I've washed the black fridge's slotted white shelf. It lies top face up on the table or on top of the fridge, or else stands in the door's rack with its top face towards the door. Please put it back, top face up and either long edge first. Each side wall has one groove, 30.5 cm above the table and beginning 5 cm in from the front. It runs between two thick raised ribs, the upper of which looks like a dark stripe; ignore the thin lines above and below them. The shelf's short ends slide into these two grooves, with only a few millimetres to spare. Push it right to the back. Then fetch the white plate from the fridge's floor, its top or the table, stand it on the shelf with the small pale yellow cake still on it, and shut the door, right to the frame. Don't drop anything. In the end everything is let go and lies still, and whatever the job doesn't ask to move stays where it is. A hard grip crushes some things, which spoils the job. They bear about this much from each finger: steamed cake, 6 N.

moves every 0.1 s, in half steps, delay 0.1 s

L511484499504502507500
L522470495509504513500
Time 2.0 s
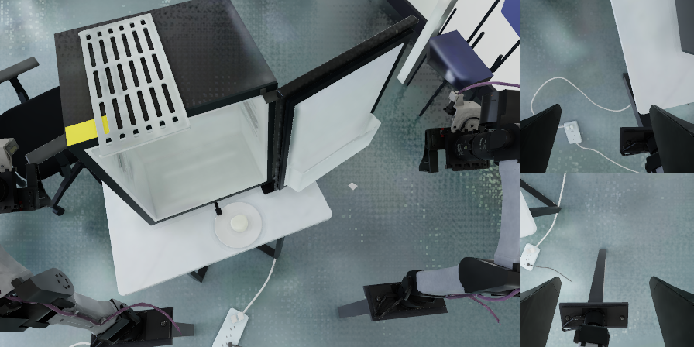C562 R614668346493588548599503510087 L367669321495588547600500509087

L542440490517508525500
L558412481524510537500
L566400475531512543500
L563406470530510545500
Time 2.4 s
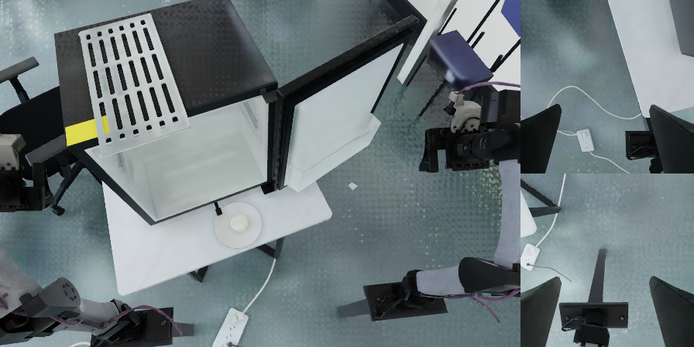C562 R614668346493588548599503510087 L375659320486581558599515503087

L555422470525510541494
L547432475521508540494
L541440477521508540495
L536442478523508541500
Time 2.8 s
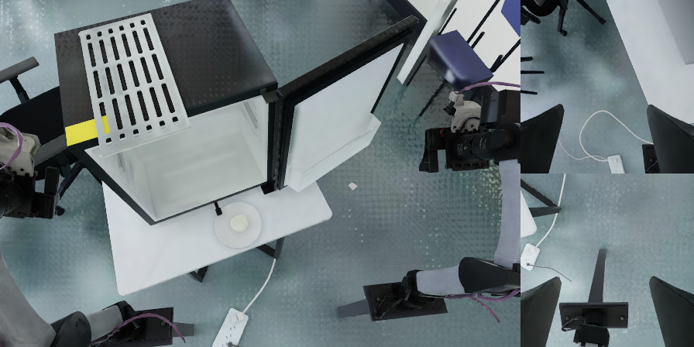C562 R614668346493588548599503510087 L386647318478566571593536496081

L532442477522508543500
L528444478522508543500
L524448485522506545494
L521450489521506547494
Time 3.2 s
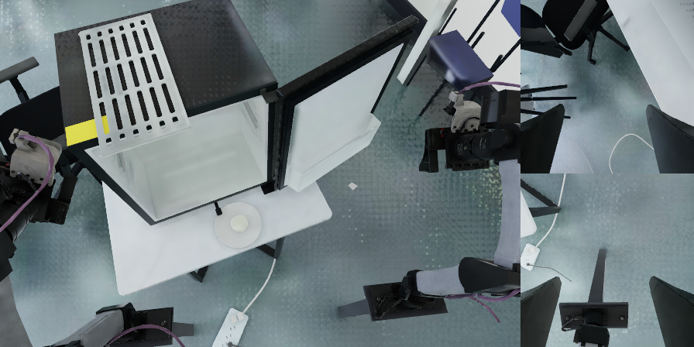C562 R614668346493588548599503510087 L394640317475552582585552493079

L522454493521506547494
L522456495521504548500
L528458495521504548494
L532460494521502548500
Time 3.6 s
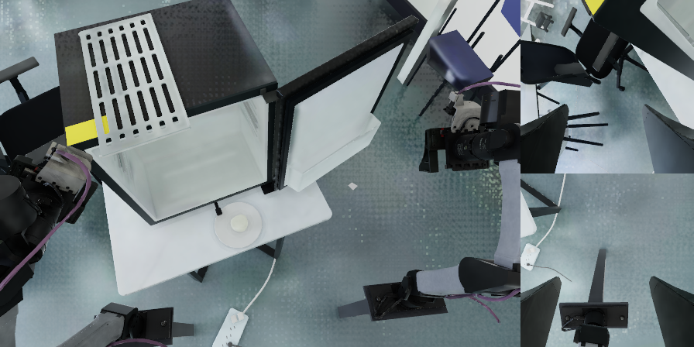C562 R614668346493588548599503510087 L405632319478532592569572492071

L538462489521502548493
L540464481523502549500
L541464475521502548493
L541466469519500548495
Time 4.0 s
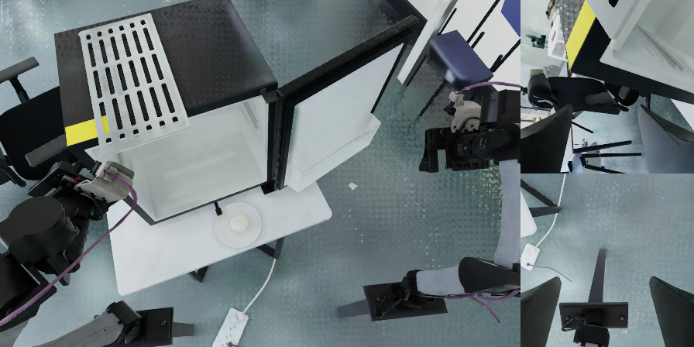C562 R614668346493588548599503510087 L417628320484516597554584495063

L519474474513494538500
L520478478509494539494
L533476482506496541494
L539478485505500538500
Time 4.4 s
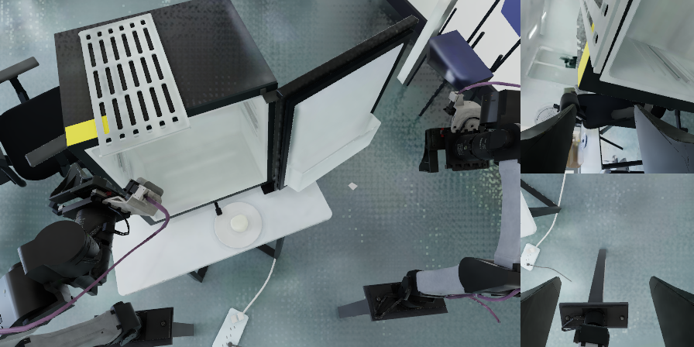C562 R614668346493588548599503510087 L427624317488505599539592500056

L546480491502498540495
L560486500502498544500
L569488503502498544500
L568492509499494545500
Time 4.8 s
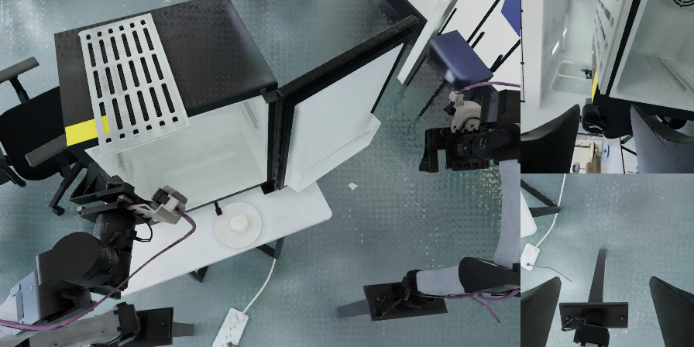C562 R614668346493588548599503510087 L439620317492498600523597504050

L559494513496490540500
L550496514497490536500
L533486508501490523500
L510478511501488513500
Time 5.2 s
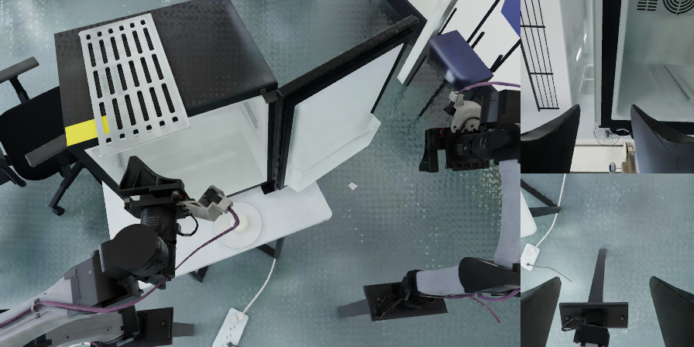C562 R614668346493588548599503510087 L450623320490498599505600502050

L499480514500484508500
L494480517502482500500
L487482517502482499500
L484480515501484496500
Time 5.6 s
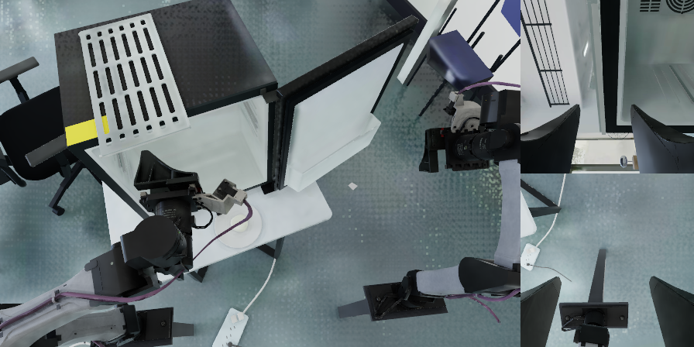C562 R614668346493588548599503510087 L453622323485498599499600502050

L484480513501484496500
L486480513504484493500
L486484513504484493500
L485486509503488495500
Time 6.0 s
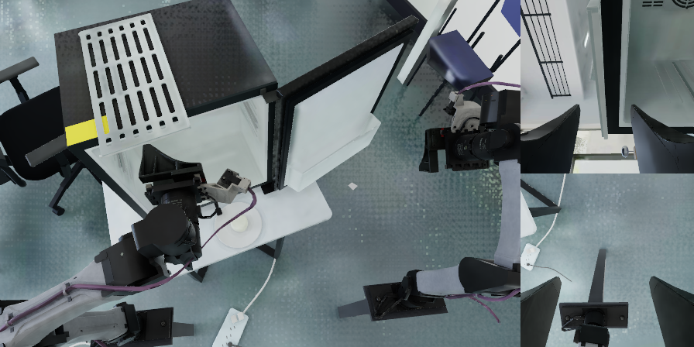C562 R614668346493588548599503510087 L453622326479498598498600501050

L485484502503490495500
L482482498503492495500
L484484498501494496500
L486484499501494496500
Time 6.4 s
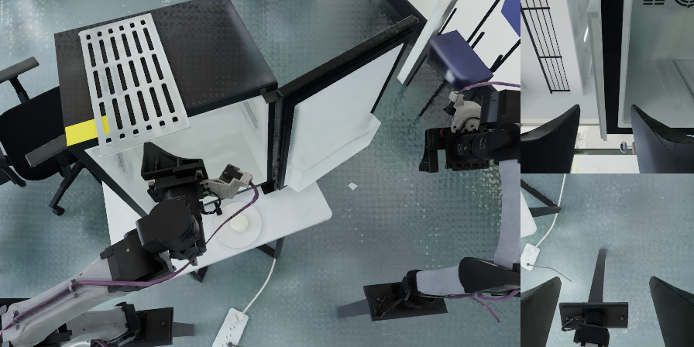C562 R614668346493588548599503510087 L453622327477498597498600502050

L486484499503494495500
L488488499503496495500
L492494498
L494496499
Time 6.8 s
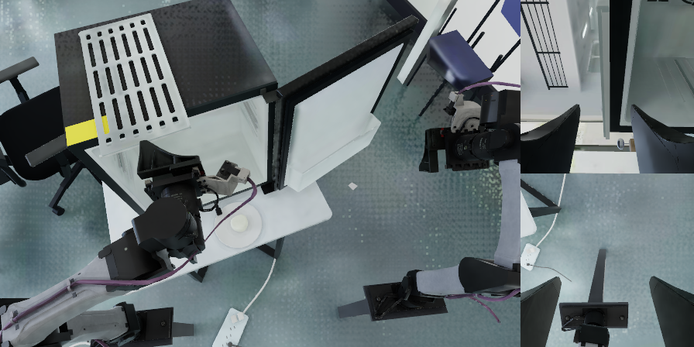C562 R614668346493588548599503510087 L452620327475497597500600503050

L496496499
L496496499
L496496499
L497498497
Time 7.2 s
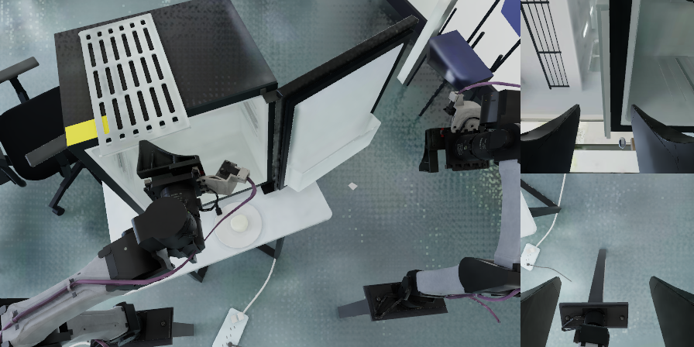C562 R614668346493588548599503510087 L452620327475497597500600503050

L497498497
hold
hold
hold
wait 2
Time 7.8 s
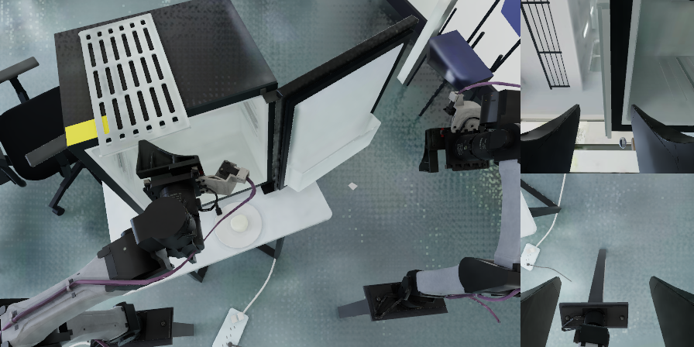C562 R614668346493588548599503510087 L452620327475497597499600503050

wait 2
L504502501
hold
L502504509
L499504514
L495506528500500500492
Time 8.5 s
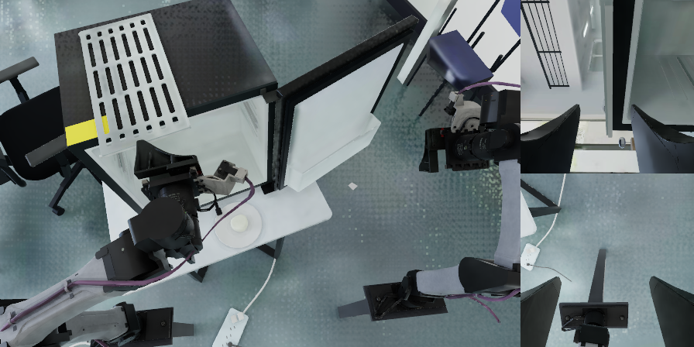C562 R614668346493588548599503510087 L451620327474497597500600503050

L495506538500500500492
L499508545498504500489
L507508547498506500493
L514506545501508496500
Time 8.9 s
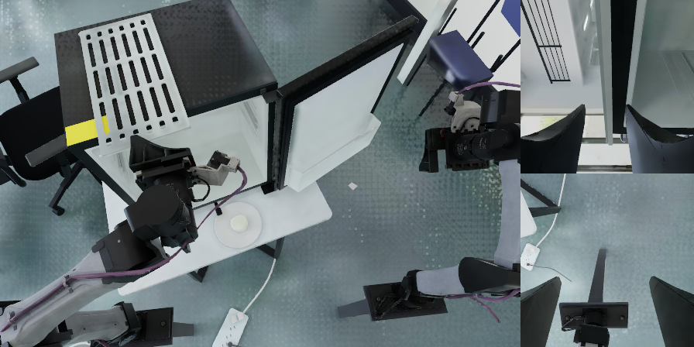C562 R614668346493588548599503510087 L446620332470498596498600502036

L518506533501508496500
L519504530500508498493
L516504529501508496493
L513504530501506496500
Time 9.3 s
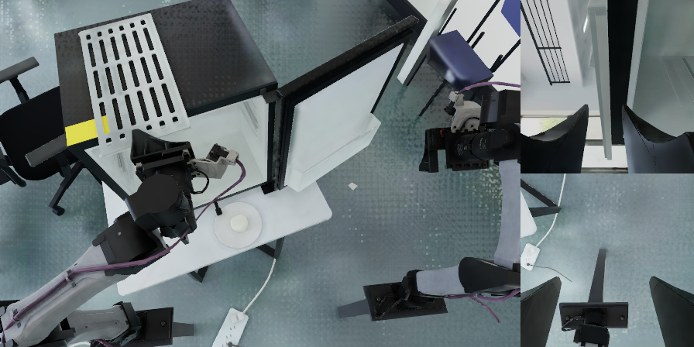C562 R614668346493588547599503510087 L446620335472498596499600502031

L513504530501506496500
L515504531500506498500
L516504529500506498500
L517504523500506498494
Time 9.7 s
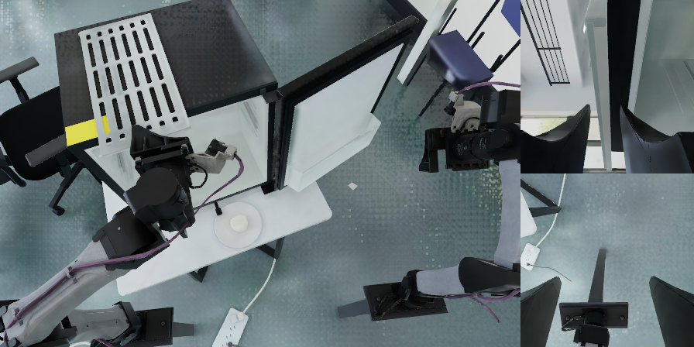C562 R614668346493588547599503510087 L445620338472498596499600502029

L516504518501506496494
L517502516
L515502514
L515502514
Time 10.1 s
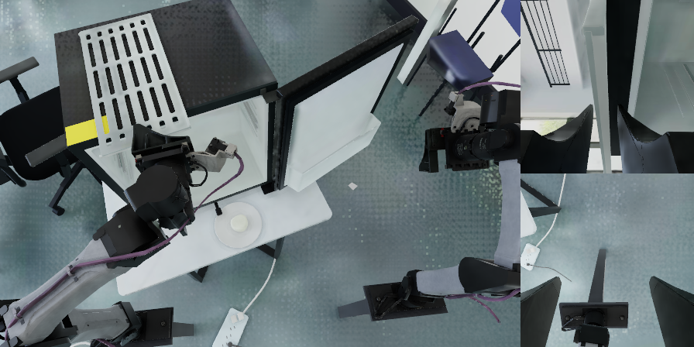C562 R614668346493588547599503510087 L446620338473498596499600502023

L515504514
L512506511500502498477
L509504506500502498477
L503502503500500500492
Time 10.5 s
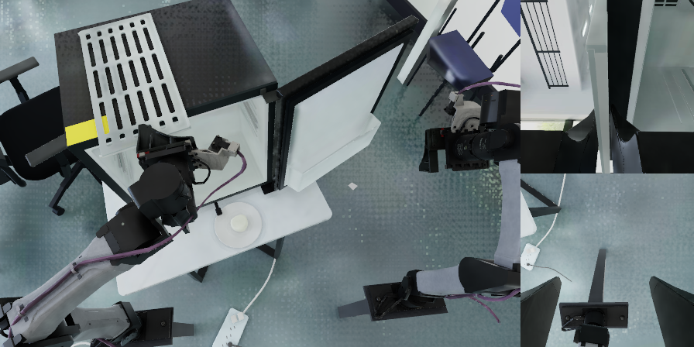C562 R614668346493588547599503510087 L447619340474497596501600504007

L503510503497500503494
L503510503498500501494
L503510503498500501494
L503508503
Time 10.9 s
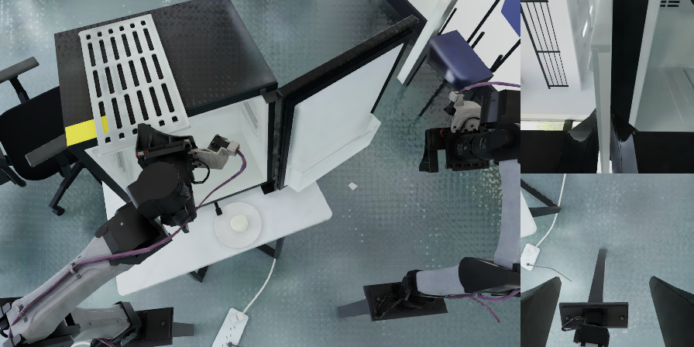C562 R614668346493588547599503510087 L447620340474497597500600503007

L503506503
L503506503
L501506502
L501506502
L504506501
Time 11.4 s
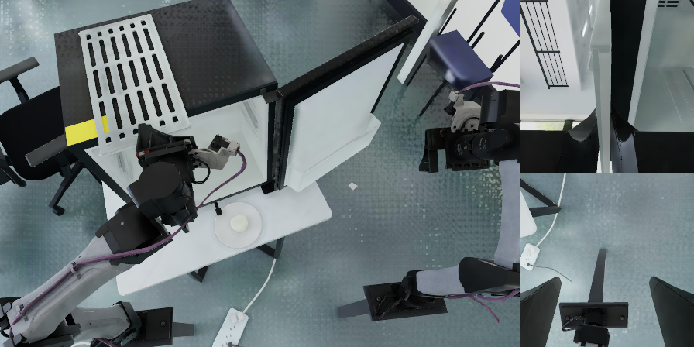C562 R614668346493588547599503510087 L447620340474497596500600503008

L502504500
L502504500
L502504500
L502504500
L502504500
L502504500
L502504500
L502504500
L502504500
L502498499501502502494
L501492496501504502494
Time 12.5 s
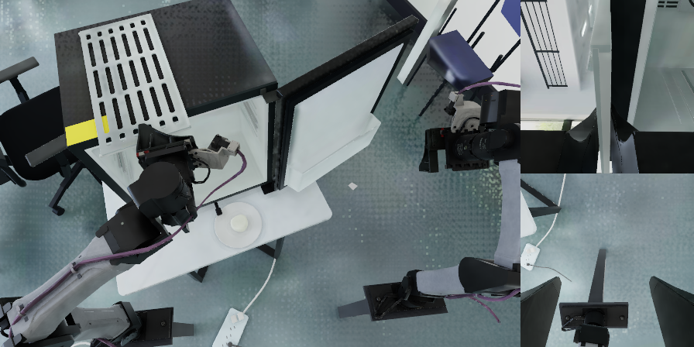C562 R614668346493588547599503510087 L447620340474497596501600503008

L498486491503514503494
L493480486505522503494
L490480483505532505494
L486480482505536503494
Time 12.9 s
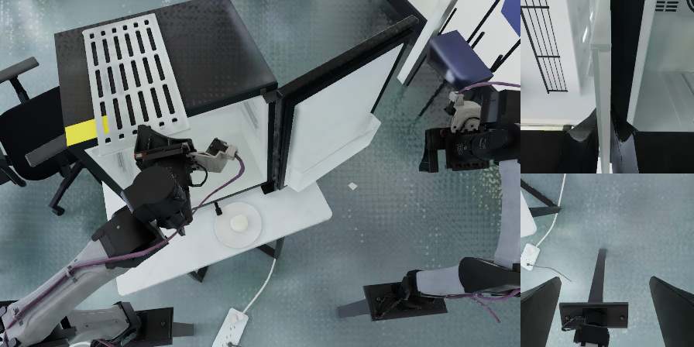C562 R614668346493588547599503510087 L447620339481496598501600504008

L486480482505540503494
L489480479503542503494
L493480478504544501494
L497480479504546501494
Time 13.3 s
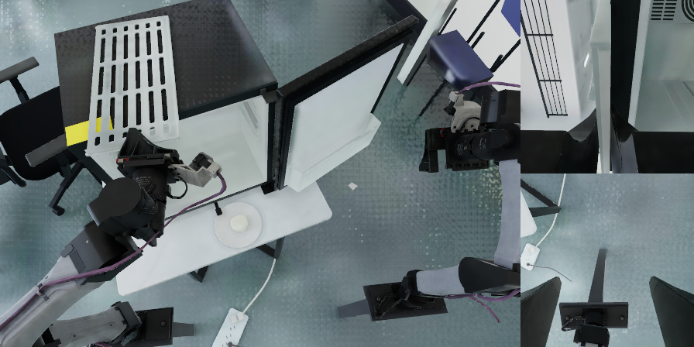C562 R614668346493588547599503510087 L443620337497497600500600503007

L499482479506548500494
L503482478506550500494
L506480477506550500494
L508480475506552500494
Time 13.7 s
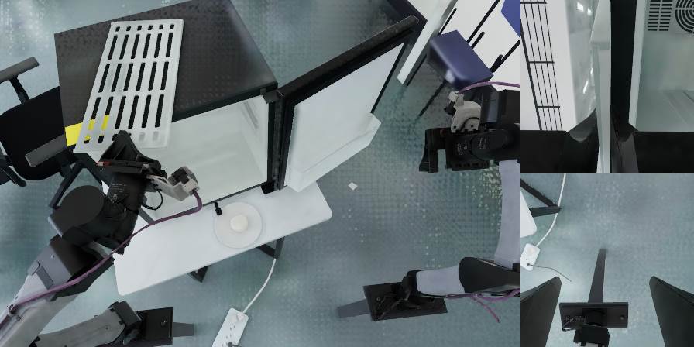C562 R614668346493588547599503510087 L439620335512497599501600503008

L511480474506552500494
L515480471506556500494
L520482470507558498494
L520484470504558499494
